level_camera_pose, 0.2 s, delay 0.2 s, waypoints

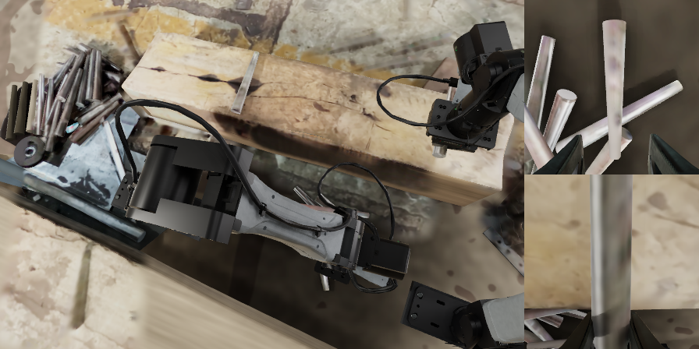R 274 644 222, 1 100 1, 96 0 -30, 22. L 86 749 19, 11 99 -6, -38 -1 -92, 43. Camera 862, -9 96 25, 100 10 0
R568661306501600501596500470022 L522687255511599494462499408043

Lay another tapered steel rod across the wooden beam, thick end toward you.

R568670306501600501595500470000 L523694254521597490462499408043
